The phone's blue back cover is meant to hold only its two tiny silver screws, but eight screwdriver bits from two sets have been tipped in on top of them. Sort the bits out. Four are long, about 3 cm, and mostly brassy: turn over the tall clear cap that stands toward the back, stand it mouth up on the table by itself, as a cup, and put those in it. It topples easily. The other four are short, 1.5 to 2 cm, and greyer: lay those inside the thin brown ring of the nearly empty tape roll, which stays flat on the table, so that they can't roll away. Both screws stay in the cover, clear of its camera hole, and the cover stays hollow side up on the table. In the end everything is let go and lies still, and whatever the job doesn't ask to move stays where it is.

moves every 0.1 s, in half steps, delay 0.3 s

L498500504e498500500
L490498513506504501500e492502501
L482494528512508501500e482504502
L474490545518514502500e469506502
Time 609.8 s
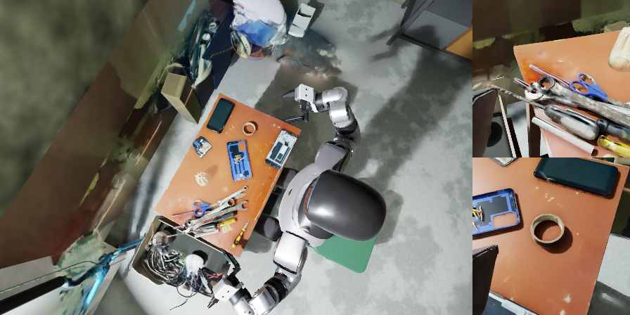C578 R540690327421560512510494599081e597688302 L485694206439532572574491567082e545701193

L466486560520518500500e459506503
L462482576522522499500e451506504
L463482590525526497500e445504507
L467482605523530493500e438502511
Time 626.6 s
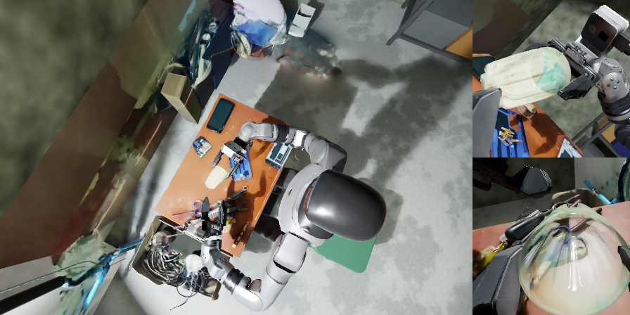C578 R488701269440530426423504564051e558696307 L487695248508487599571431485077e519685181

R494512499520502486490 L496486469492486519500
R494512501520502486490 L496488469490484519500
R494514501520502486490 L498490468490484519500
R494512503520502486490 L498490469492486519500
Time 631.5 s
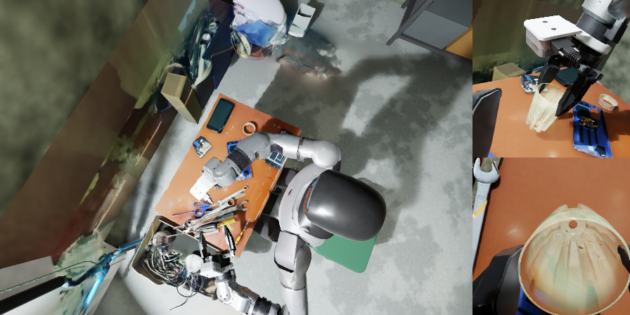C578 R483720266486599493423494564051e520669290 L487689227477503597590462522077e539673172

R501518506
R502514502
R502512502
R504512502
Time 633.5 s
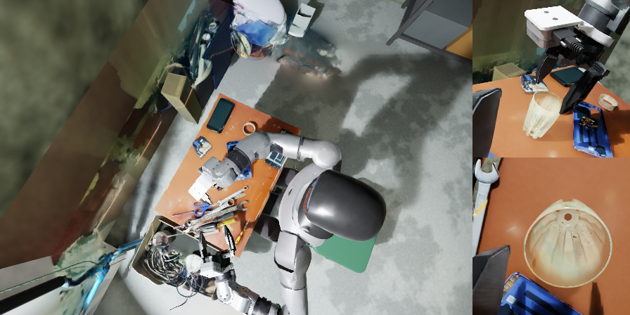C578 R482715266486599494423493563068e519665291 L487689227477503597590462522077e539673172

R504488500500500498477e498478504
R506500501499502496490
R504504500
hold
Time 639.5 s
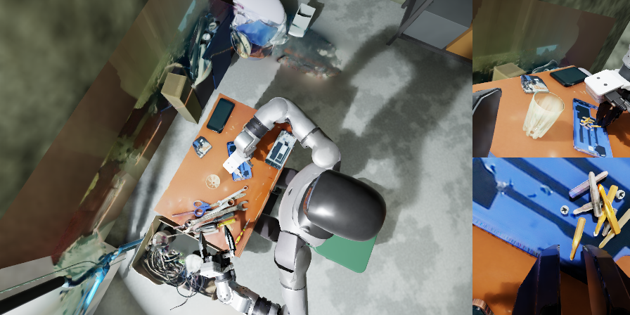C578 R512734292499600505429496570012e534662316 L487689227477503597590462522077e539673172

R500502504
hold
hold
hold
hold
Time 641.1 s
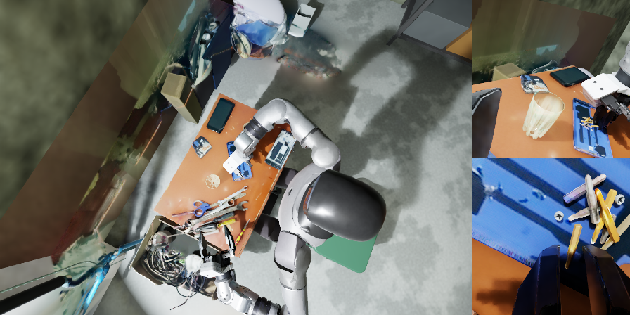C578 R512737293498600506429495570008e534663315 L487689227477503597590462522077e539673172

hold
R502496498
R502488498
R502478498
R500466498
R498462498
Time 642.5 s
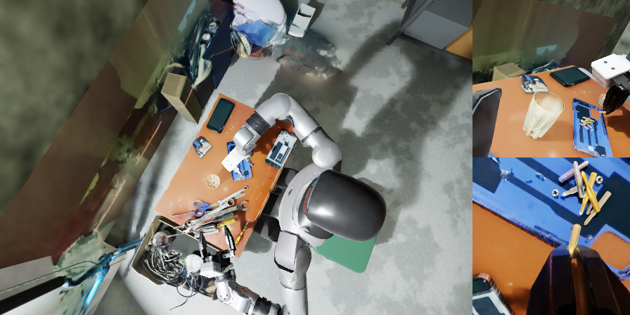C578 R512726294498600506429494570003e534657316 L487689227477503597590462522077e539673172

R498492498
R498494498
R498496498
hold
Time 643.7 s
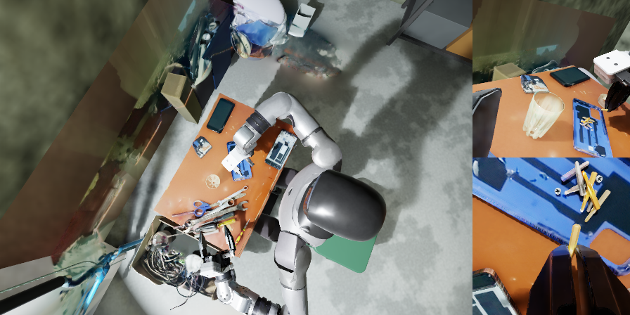C578 R511724292498600505428496570003e534655315 L487689227477503597590462522077e539673172

R444488481497492506498e473496473
R439484474497490508498e470494466
R435478474499490508498e468492462
R435474468499488506498e467492458
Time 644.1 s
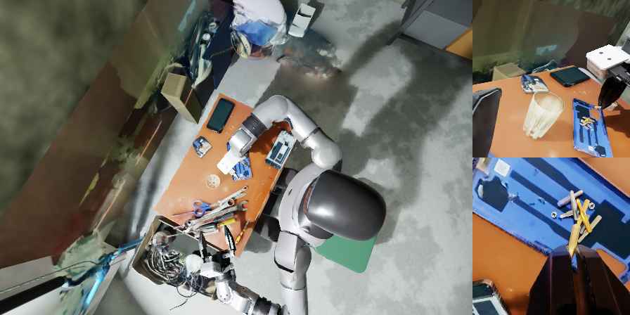C578 R505723289497600503425496566003e530655312 L487689227477503597590462522077e539673172

R437472468500488504498e467492454
R442468467500488504498e470490450
R445466471503488504498e474490450
R452466466504488502498e476492447
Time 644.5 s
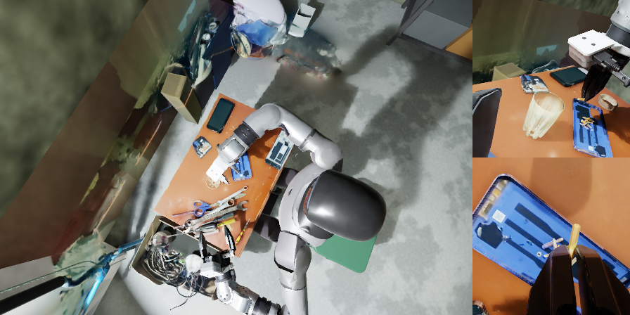C578 R494718281495600500419496559003e524653304 L487689227477503597590462522077e539673172

R457464469506490501498e480492447
R465464470506492501498e484492450
R471466474506494499498e487492454
R479470477506494499498e491492457
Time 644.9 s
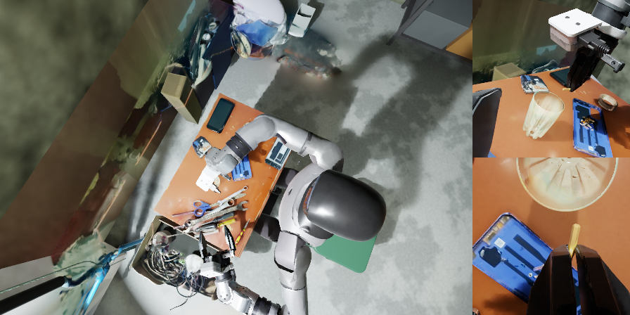C578 R488713275495600501415496553003e520652296 L487689227477503597590462522077e539673172

R482472484506496501498e494494463
R487478490506498499498e495496471
R491484491506498499498e497498475
R492490497506500501498e498498484
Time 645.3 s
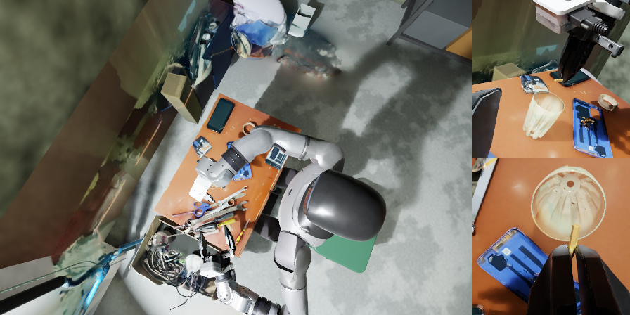C578 R485707269497600502412496548003e518650287 L487689227477503597590462522077e539673172

R493494505e499498494
R495498507
R495498507
R495500507
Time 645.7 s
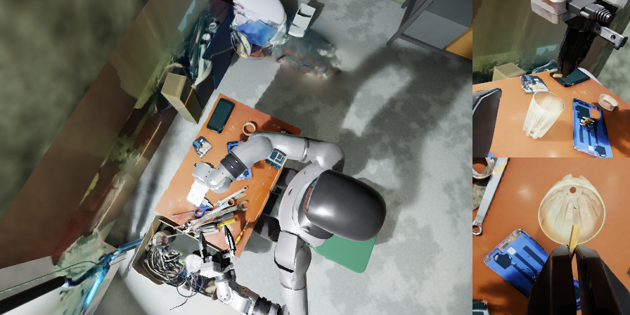C578 R484706267498600503412497548003e518650284 L487689227477503597590462522077e539673172

R495500505
R495500505
R498500504
hold
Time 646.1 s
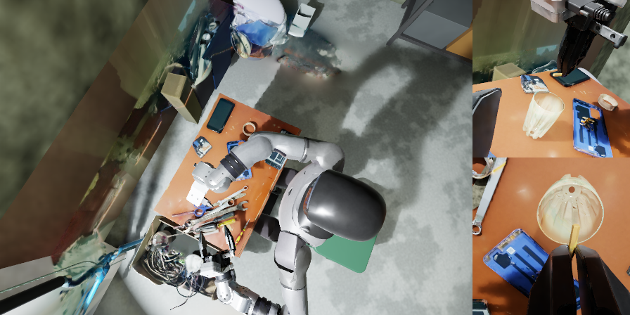C578 R484705267497600504412496548003e518650284 L487689227477503597590462522077e539673172

hold
hold
R500512500
R502524500
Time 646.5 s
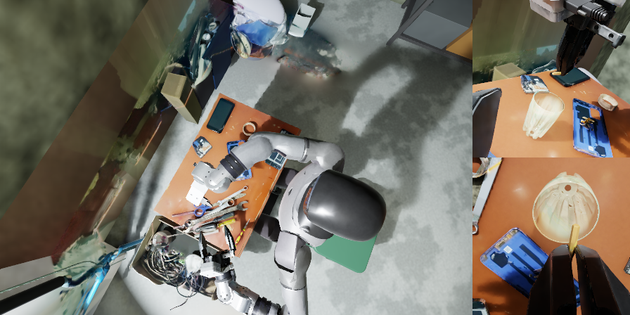C578 R483706268497600505412495548003e518651284 L487689227477503597590462522077e539673172

R502534500
R500534498
R500532496
R498532498
R500534498
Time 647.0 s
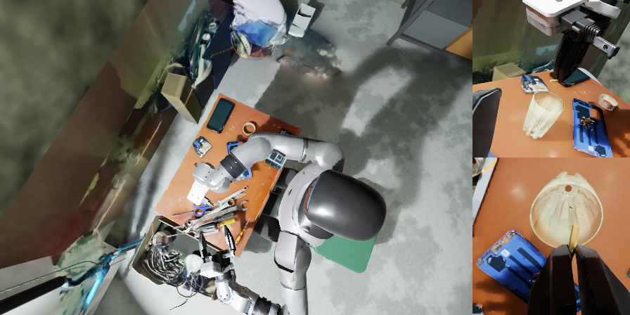C578 R484710268498600506412495548003e517653284 L487689227477503597590462522077e539673172

R500534498
R500532498
R500532498
R500524496
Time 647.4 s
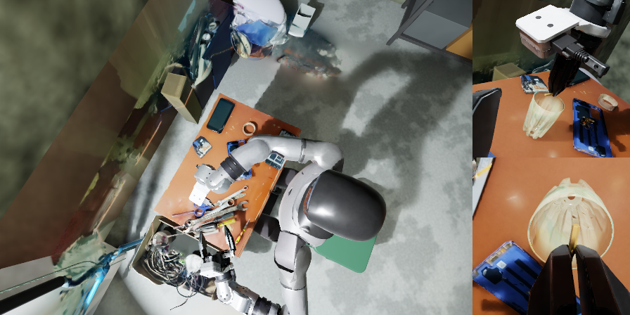C578 R484717268498600505412495548003e517658284 L487689227477503597590462522077e539673172

R498524498
R498528498
R500534498
R500528500
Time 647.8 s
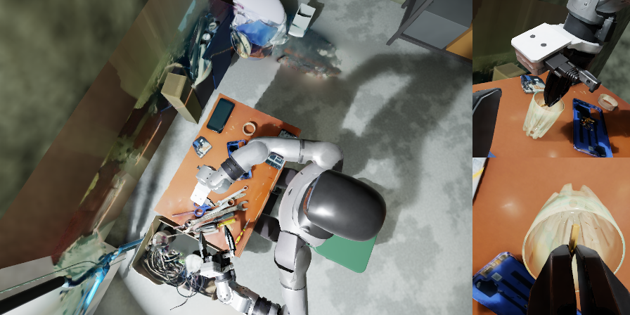C578 R484721268497600505412495548003e518661283 L487689227477503597590462522077e539673172

R500522500
R500518502
R502514502500500500514
R502508500500500500506
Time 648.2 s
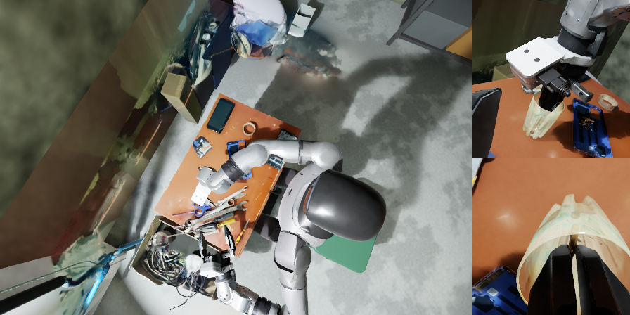C578 R484726267497600505412495548003e518664282 L487689227477503597590462522077e539673172

R502504498
R502504498
R504492499
R504480499
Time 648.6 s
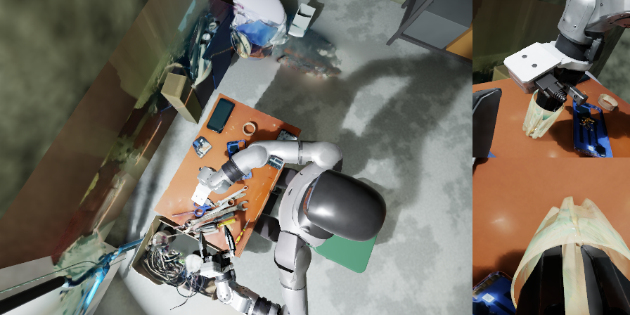C578 R483727268497600505412495548007e518664282 L487689227477503597590462522077e539673172

R504468497
R505466493
R505478493
R505478495
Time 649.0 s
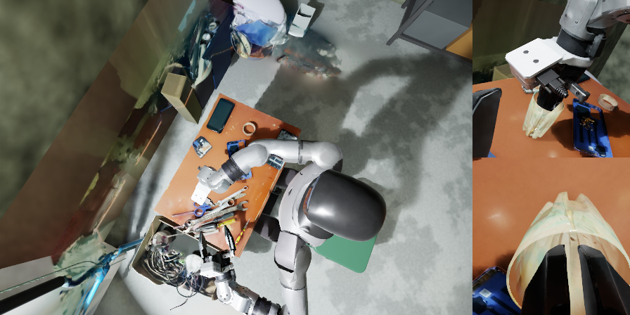C578 R483724268496600506412493548007e518663283 L487689227477503597590462522077e539673172

R502474496
R502466496
R504472497
R505472495498500498505
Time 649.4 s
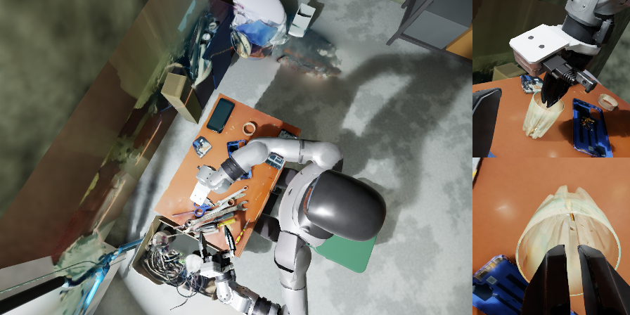C578 R483719268496600506412493548007e518659283 L487689227477503597590462522077e539673172

R505470495498500498505
R502470496
R504482499
R504494499
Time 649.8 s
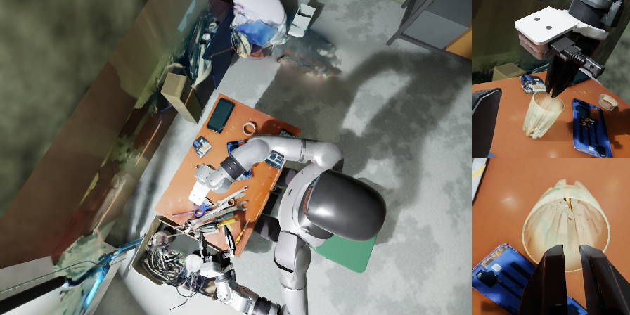C578 R483713268496600506412494547011e517656284 L487689227477503597590462522077e539673172

hold
hold
hold
R501500504e501498508
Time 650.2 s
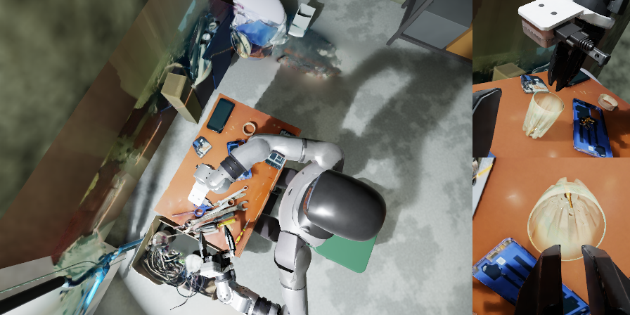C578 R483712268496600505412494547011e518654285 L487689227477503597590462522077e539673172

R502506518502496502500e502500520
R502514536503490504500e506500537
R507526555505486505500e510502554
R519536563506482503500e517502562
R532544566506480503500e524504571
R549550562502478500500e529506572
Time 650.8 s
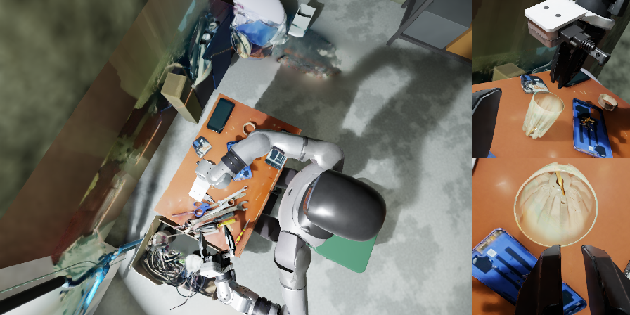C578 R483713275494600508411491545011e519654290 L487689227477503597590462522077e539673172

R564552556500480498500e537506573
R576552541495482493500e538506565
R579548532493488493500e541504557
R577542515489490493500e539504547
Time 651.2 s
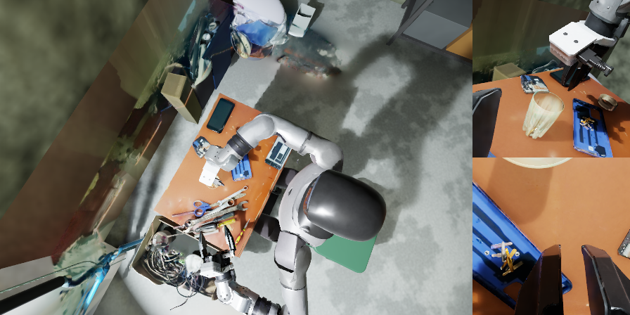C578 R492722290493599510407489536011e524655304 L487689227477503597590462522077e539673172

R566532504489492495500e532502534
R544520499492496497500e521500523
R523510493494496497500e509502509
R509504491
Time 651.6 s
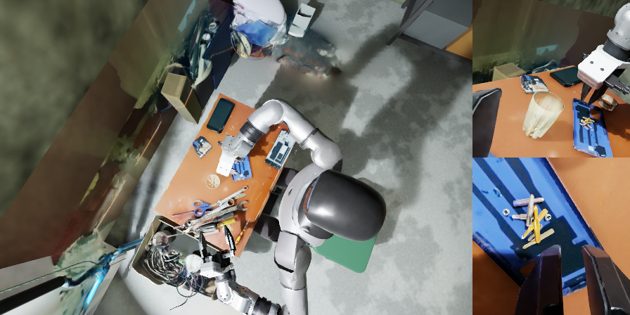C578 R504729295495600506406494532011e530655312 L487689227477503597590462522077e539673172

R505502495
R502502496
R500502496
R500502496
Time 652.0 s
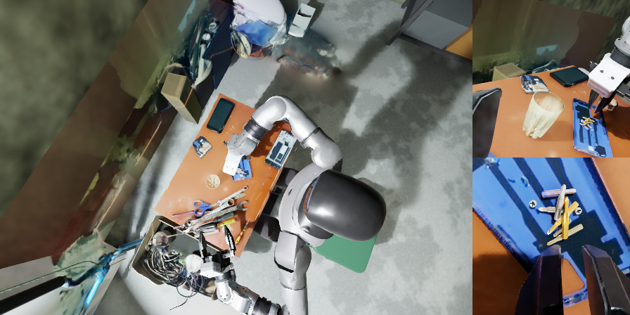C578 R506729295496600505405495531011e532655314 L487689227477503597590462522077e539673172

hold
hold
hold
hold
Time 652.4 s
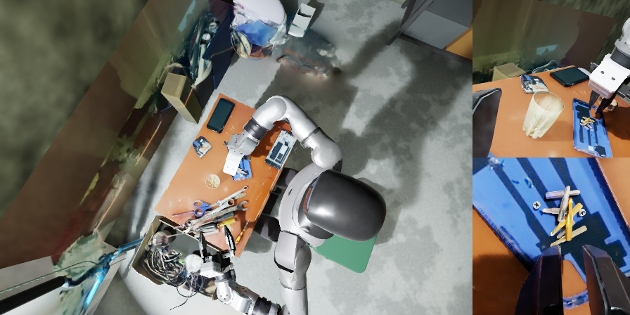C578 R507730295497600504405495531011e532655314 L487689227477503597590462522077e539673172

R498502498
R498506498
R498508498
R498508500
R498508504
R498508502
R498510502
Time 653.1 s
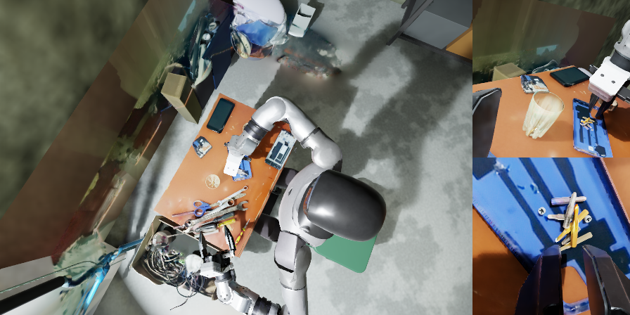C578 R507731294497600504405496530011e532656314 L487689227477503597590462522077e539673172

R500510504
R500510504
R500510504
R500510504
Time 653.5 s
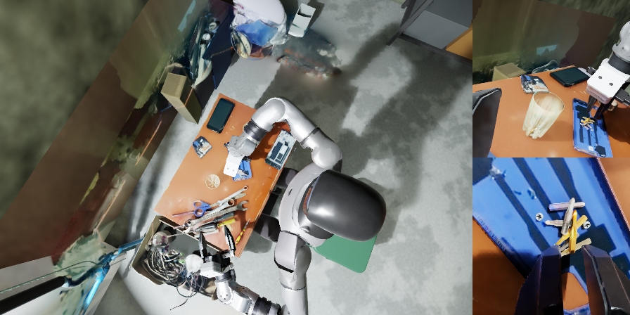C578 R506732293497600503405496530011e531657313 L487689227477503597590462522077e539673172

R499508506
R501506506
R501504504
R501502504
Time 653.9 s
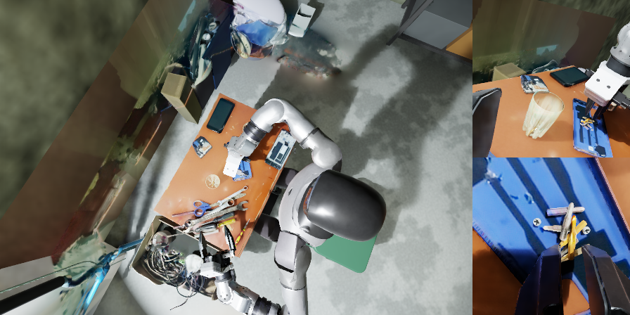C578 R506734294497600503405496530011e531658313 L487689227477503597590462522077e539673172

R501502504
R501502504
hold
hold
hold
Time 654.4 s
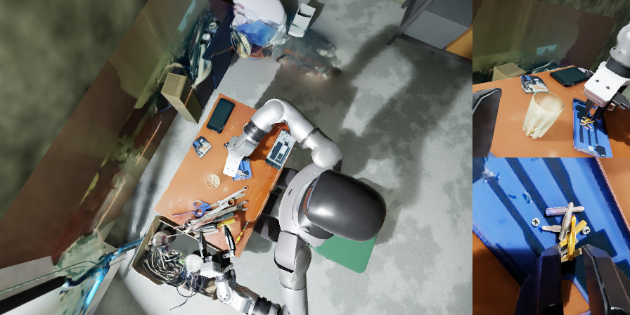C578 R506734294497600503405496531011e531658313 L487689227477503597590462522077e539673172

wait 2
R498502500
R498504502
R498506502
R500508502
R500508500
R500508500
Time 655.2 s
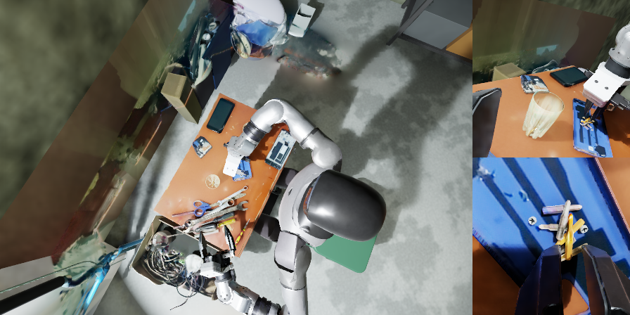C578 R506735294496600504405495531011e531659313 L487689227477503597590462522077e539673172

R500506500
hold
R500500500500500500489
R500500500500500500489
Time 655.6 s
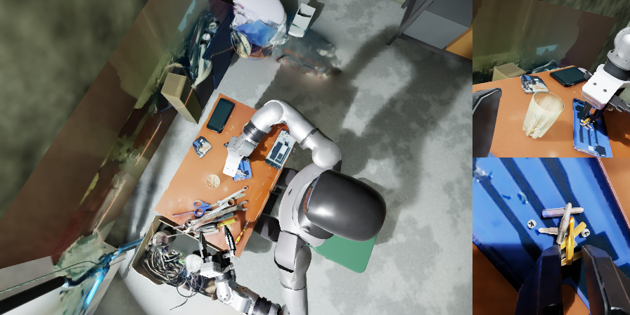C578 R506736294497600504405496531011e531660313 L487689227477503597590462522077e539673172

hold
hold
R500494500
R500488500
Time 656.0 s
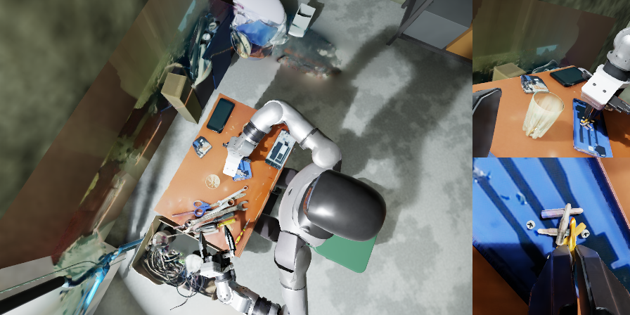C578 R506736294496600504405495531003e531659313 L487689227477503597590462522077e539673172

R502478500
R500470500
R500476498
R500474496
R502470496
R500464498
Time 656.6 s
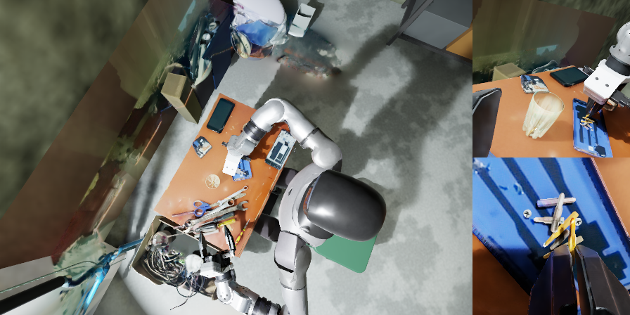C578 R506732295496600505405495530003e531657313 L487689227477503597590462522077e539673172

R500464496
R500464496
R500472496
R502484496
